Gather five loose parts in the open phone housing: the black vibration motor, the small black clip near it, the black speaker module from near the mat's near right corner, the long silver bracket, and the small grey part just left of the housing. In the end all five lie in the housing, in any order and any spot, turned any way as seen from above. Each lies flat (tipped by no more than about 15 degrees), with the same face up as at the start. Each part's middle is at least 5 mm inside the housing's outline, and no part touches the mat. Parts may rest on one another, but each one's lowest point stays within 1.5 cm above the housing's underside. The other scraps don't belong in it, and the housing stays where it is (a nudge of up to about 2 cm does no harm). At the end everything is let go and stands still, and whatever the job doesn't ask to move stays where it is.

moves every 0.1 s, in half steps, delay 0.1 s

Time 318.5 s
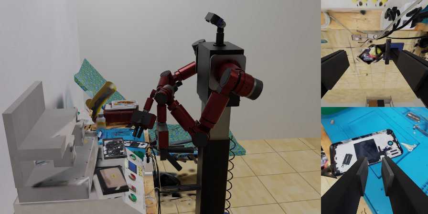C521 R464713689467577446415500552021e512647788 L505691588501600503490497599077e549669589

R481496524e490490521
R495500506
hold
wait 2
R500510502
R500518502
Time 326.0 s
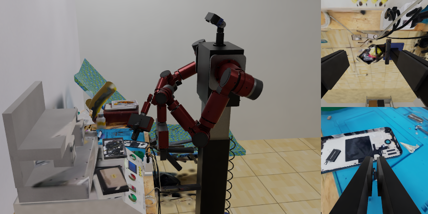C521 R461718688468571437411500545006e512648792 L505691588501600503490497599077e549669589

hold
hold
R500488500500502500505
R500476500
R498472500
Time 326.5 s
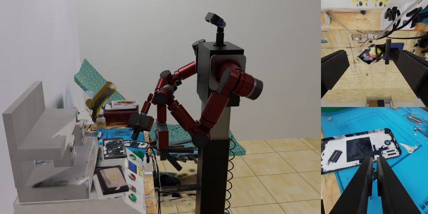C521 R462717688468571437411500546006e511648792 L505691588501600503490497599077e549669589

R498470500
R498480500
R498494500
hold
hold
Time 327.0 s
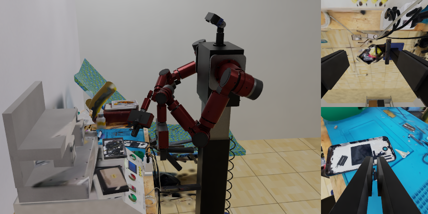C521 R461712688468571437411500546006e510646792 L505691588501600503490497599077e549669589

hold
R504500478e501492476
R509496435500498498500e508484430
R512490423e515484419
R511490455e509492459
R503496488
hold
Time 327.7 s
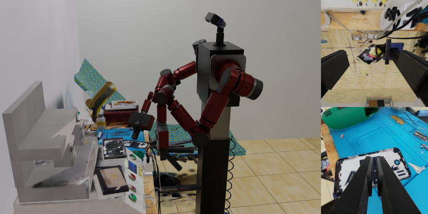C521 R463711677469571437411501545006e512644781 L505691588501600503490497599077e549669589

hold
hold
R500510500500502502500
R500518500500506502500
R502518500
R502516498
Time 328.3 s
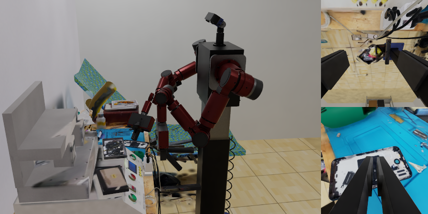C521 R463713677467571438412500547006e513645781 L505691588501600503490497599077e549669589

R502518500
R502514500
R500510500
R500510500
R502506500500500500514
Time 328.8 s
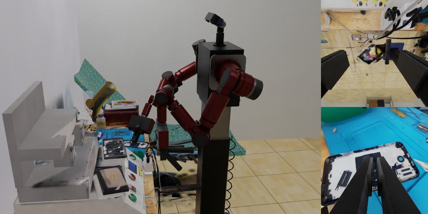C521 R463717677466571438412500548006e515647779 L505691588501600503490497599077e549669589

R502502500500500500508
hold
hold
hold
hold
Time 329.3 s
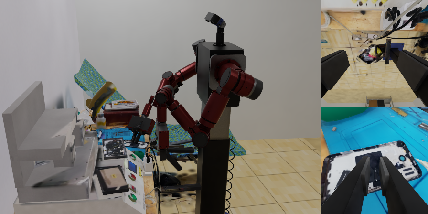C521 R463717677467571438412500548014e515647779 L505691588501600503490497599077e549669589

hold
R500492500
R500482500
R498478500
R498478500
R498480500500500500507
R500482500500500500507
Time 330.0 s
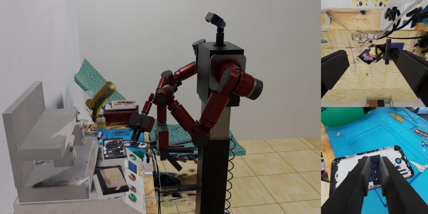C521 R463713677467571438412500548016e513646781 L505691588501600503490497599077e549669589

R500490500
hold
hold
hold
R494504521502502498500e496502516
R483514579509508493500e488512557
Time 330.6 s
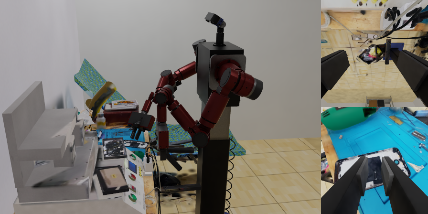C521 R463711678467571438412501548020e512645784 L505691588501600503490497599077e549669589

R475518640517510488500e487518601
R471508674517510488500e493520624
R476494664515510492500e501514621
R484492613511508495500e505508581
R491496545e502502532
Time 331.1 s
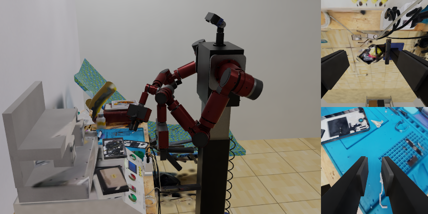C521 R458713713469582451416500555020e511649806 L505691588501600503490497599077e549669589

R499500510
hold
hold
hold
R500510500
R500520500
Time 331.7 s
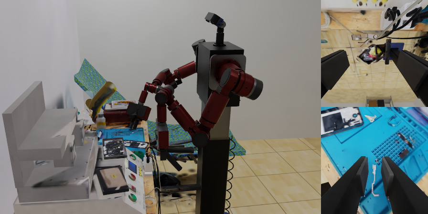C521 R457713716469582452417500556020e511649810 L505691588501600503490497599077e549669589

R502518500
R502516500
R500516498e494492499
R500514498e492488501
R498510502
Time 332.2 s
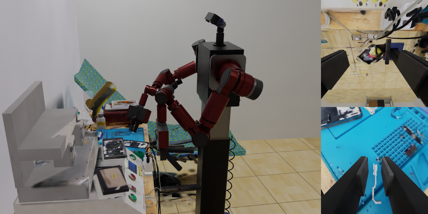C521 R457717716469582452417501556020e511649809 L505691588501600503490497599077e549669589

R500510502
R500506500
hold
R502500500500498500485
R502500500500498500485e496492504
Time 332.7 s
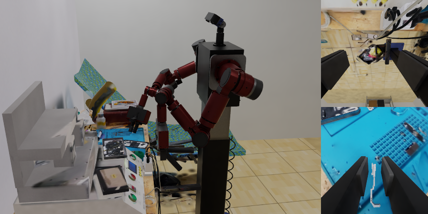C521 R457719716469582452417500556014e511649809 L505691588501600503490497599077e549669589

hold
hold
hold
hold
R500488500
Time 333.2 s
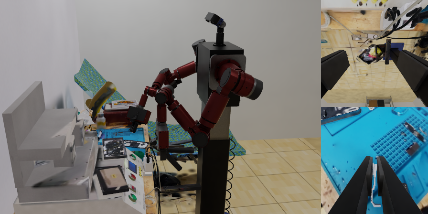C521 R457719716469582452417501555006e510648809 L505691588501600503490497599077e549669589

R500476500
R498472500
R498472500
R498480500
R498492500
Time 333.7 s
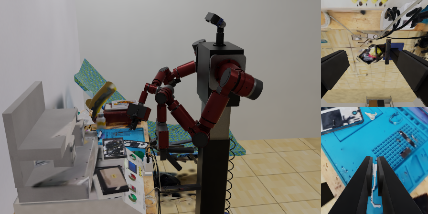C521 R457713716469582452416500555006e509646810 L505691588501600503490497599077e549669589

hold
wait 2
R497502490500504500500e501504490
R492506463498510502500e504510460
R492508427497516506500e510518425
R495508397497520508500e522520392
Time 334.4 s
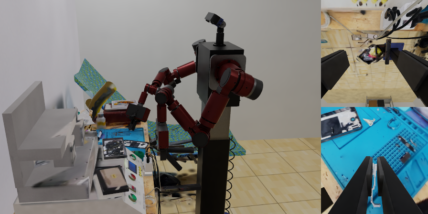C521 R455713711465581454420500560006e510647804 L505691588501600503490497599077e549669589

R506500374493522507500e534518373
R519488365489522509500e549512368
R530476369489520511500e558506376
R539468384489518509500e560498390
R538468408489514507500e554494415
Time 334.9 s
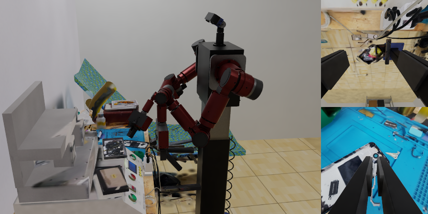C521 R457711681448574457436499576006e520650774 L505691588501600503490497599077e549669589

R526478445492508503500e533496451
R513492477e514498481
R505498494
hold
hold
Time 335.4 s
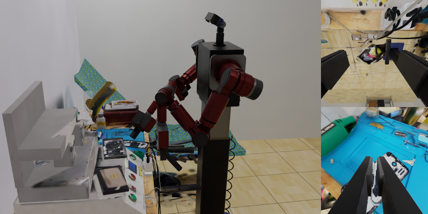C521 R461707671444571457440501580006e527649764 L505691588501600503490497599077e549669589

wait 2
R500512500
R500524500
R502524500
R502522498
R502514498
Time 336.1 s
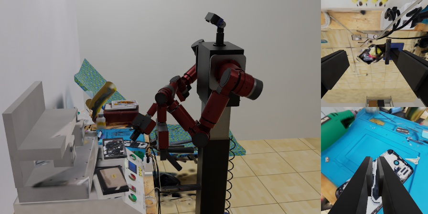C521 R461711671444571457440501580006e528650763 L505691588501600503490497599077e549669589

R502512500
R500516500
R500514500
R502510498
R502510498
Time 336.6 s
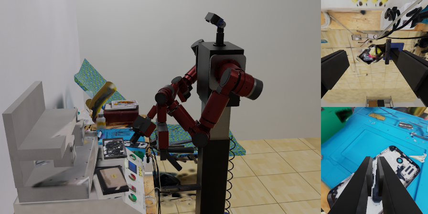C521 R461715671444571457440501580007e531651761 L505691588501600503490497599077e549669589

R502506500502498500508
R500502500502498500508
hold
hold
hold
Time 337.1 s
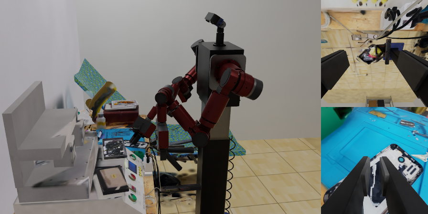C521 R461716671444571457439501580014e532651760 L505691588501600503490497599077e549669589

hold
R500490500
R500482500
R500478500
R500478500
R498480502498502500540
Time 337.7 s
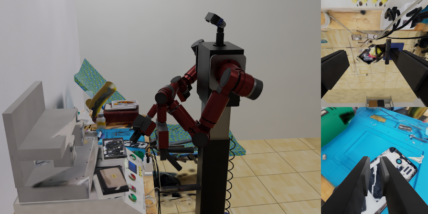C521 R461712671444571457439500579014e529650762 L505691588501600503490497599077e549669589

R498484502498502500540
R498492500500500500524
hold
hold
hold
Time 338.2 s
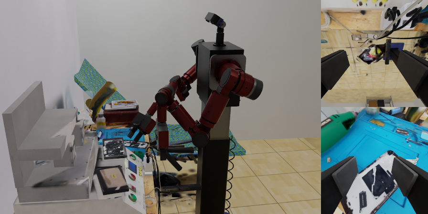C521 R461709671444571457440501580054e528650763 L505691588501600503490497599077e549669589

hold
R497502510500504498500e500502502
R486508535501518494500e497502506
R475518568503538490500e495502508
R469520597503552488500e495504510
R469518619503562488500e494508515
R473516636503572488500e494506515
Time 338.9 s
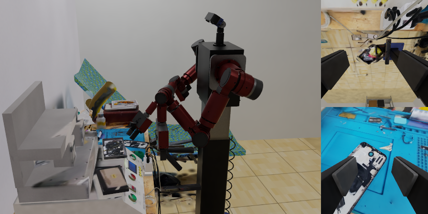C521 R455713688439576478469502595054e527651765 L505691588501600503490497599077e549669589

R481508641503574494500e492506515
R489500634502572498500e492508517
R498496631502568500500e495506513
R503490605502556504500e495506513
R507492583504544504500e497504510
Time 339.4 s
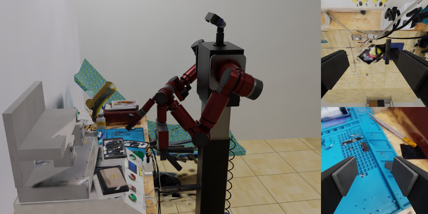C521 R452713725441578521535501594054e525652769 L505691588501600503490497599077e549669589

R505494547502524504500e497502506
R500498516500508502500e500502504
hold
hold
hold
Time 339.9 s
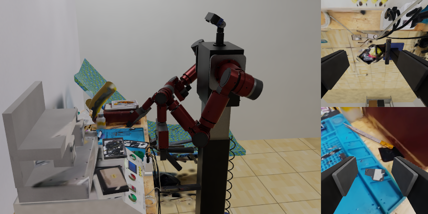C521 R452712733444576531549501587054e525653770 L505691588501600503490497599077e549669589

hold
R500510502
R500520502500498498500
R500518502
R500514502
R500516500
R502516500
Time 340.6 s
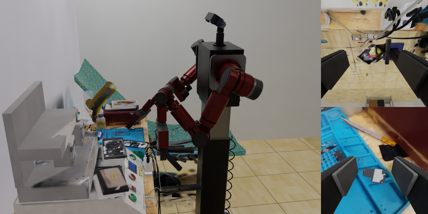C521 R452716734444577531548500588054e526654770 L505691588501600503490497599077e549669589

R502510500
R500508500
R500506500
hold
R500500500500500500480
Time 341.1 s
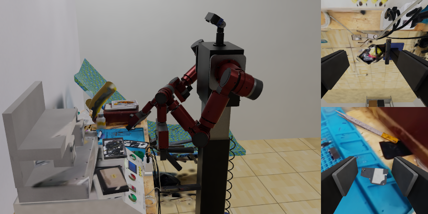C521 R452718734444577531548500588054e527654769 L505691588501600503490497599077e549669589

R500500500500500500480
R500500500500500500493
R500500500500500500493
R500500500500500500493
R500488500
R500476500
R498472500
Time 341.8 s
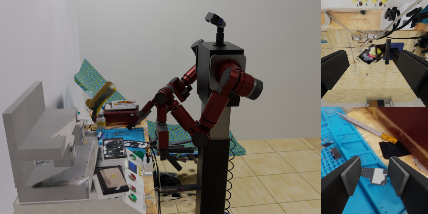C521 R452717734444577531548500587042e526654769 L505691588501600503490497599077e549669589

R498472500
R498482500
R498494500
hold
hold
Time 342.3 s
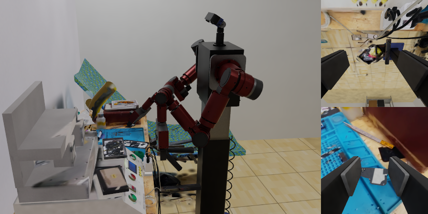C521 R452712733444577531548500588042e525653770 L505691588501600503490497599077e549669589

hold
R497498492500496502490e498500502
R489496469498486504490e496496500
R479492437495472508504e494490495
R476488411497460512500e493484489
R477486393498452514490e494480485
R485486384498446514504e494478483
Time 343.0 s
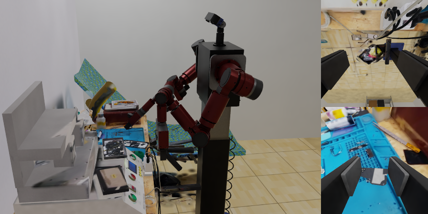C521 R448711717433574513525506597042e523651769 L505691588501600503490497599077e549669589

R495488381501444512500e494478483
R506492388503444512500e496478481
R513496397505446513500e496480485
R519504414505452511500e498482484
R520504430505460509500e497484488
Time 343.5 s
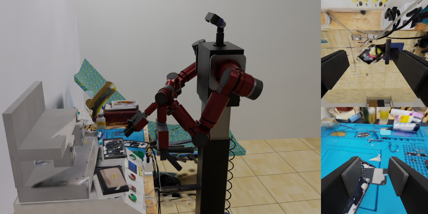C521 R449710686429566476472505596041e522645765 L505691588501600503490497599077e549669589

R517504452506470505500e499488490
R509502473504482504500e498494496
R503502490500494502500e500498498
hold
hold
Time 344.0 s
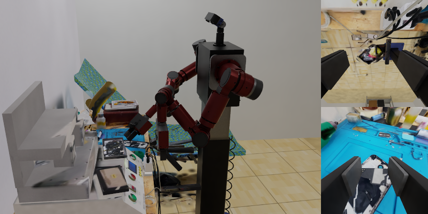C521 R453710677432564464454501589041e522643764 L505691588501600503490497599077e549669589

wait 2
R500510502500490500500
R498518502502480500500
R493516507502484500500
R496514504e511524509
R498516502e524530499
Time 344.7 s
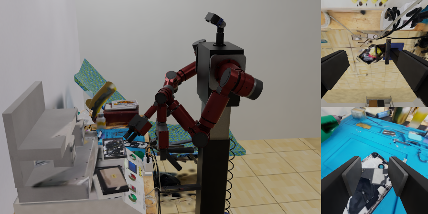C521 R452713677436564458445500584041e520644767 L505691588501600503490497599077e549669589

R508518499
R504512500
R500510500
R500506500500500500514
R502502498500500500508
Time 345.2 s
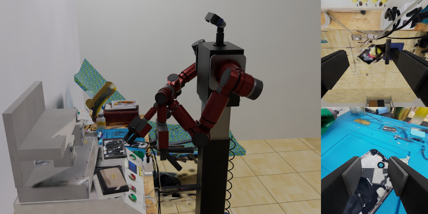C521 R452716677436564458445501584045e523648766 L505691588501600503490497599077e549669589

hold
hold
hold
hold
hold
R500488500 L500492500500500500460
